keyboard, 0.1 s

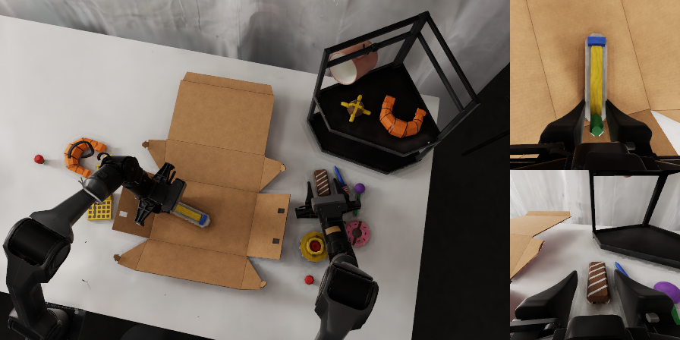R 172 1251 319, -14 33 93, 99 0 14, 63. L -222 1252 271, 32 93 -15, -42 0 -91, 34. Camera 1272, 0 96 28, 100 0 0

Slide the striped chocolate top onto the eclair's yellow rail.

R> w1 x1 L> x34
